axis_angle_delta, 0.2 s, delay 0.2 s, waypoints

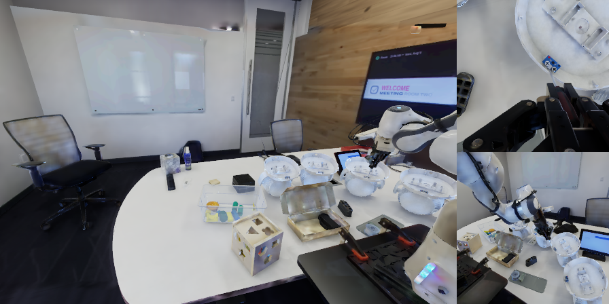R 485 -391 265, 27 -29 -92, -12 -96 27, 14. Camera -150 634 655, 89 -29 -35, -29 -96 3

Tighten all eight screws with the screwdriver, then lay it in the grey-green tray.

position: 0.5 0.1 -0.2; rotation: 0.16 -0.93 0.32 1.1; gripper: 0.0
